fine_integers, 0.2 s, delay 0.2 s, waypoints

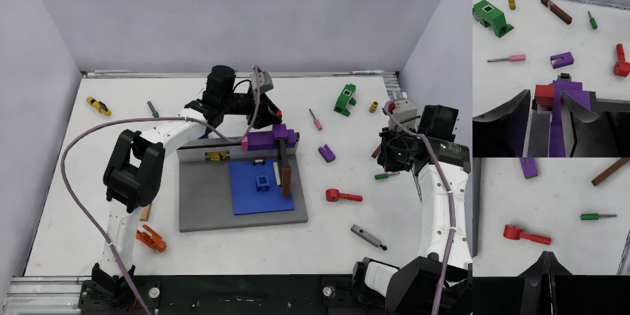R 280 -353 203, 63 14 -76, 20 -98 -1, 0. L 440 -105 181, 12 -97 -20, -99 -13 6, 34. Camera -168 9 954, 52 0 -86, -1 -100 0
27980,-35307,20295,-28604,-2797,-10470,0,43983,-10459,18074,14820,-12350,11471,3369

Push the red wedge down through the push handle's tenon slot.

27973,-35308,20293,-28654,-2886,-10449,0,44105,-9451,20497,14310,-12542,12110,3410
